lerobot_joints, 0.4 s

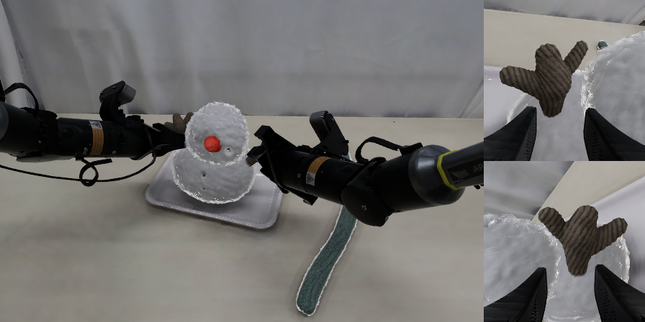R joints 26 113 -52 -19 -30 78, 438 -47 120, 72 54 -44, -7 -57 -82, 34. L joints -7 120 -66 78 -41 -82, 483 114 121, 56 -69 -45, -50 -72 48, 35. Camera 5 -2 498, 75 -2 -66, 1 -100 3
{"right_j1.pos": 25.8, "right_j2.pos": 112.7, "right_j3.pos": -52.4, "right_j4.pos": -19.2, "right_j5.pos": -30.2, "right_j6.pos": 78.3, "right_grip.pos": 34, "left_j1.pos": -6.7, "left_j2.pos": 119.7, "left_j3.pos": -66.3, "left_j4.pos": 77.7, "left_j5.pos": -41.4, "left_j6.pos": -81.8, "left_grip.pos": 35}

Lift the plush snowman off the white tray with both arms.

{"right_j1.pos": 26.0, "right_j2.pos": 116.9, "right_j3.pos": -57.3, "right_j4.pos": -19.6, "right_j5.pos": -28.5, "right_j6.pos": 78.9, "right_grip.pos": 34, "left_j1.pos": -8.8, "left_j2.pos": 122.7, "left_j3.pos": -69.9, "left_j4.pos": 75.7, "left_j5.pos": -38.2, "left_j6.pos": -82.7, "left_grip.pos": 34}
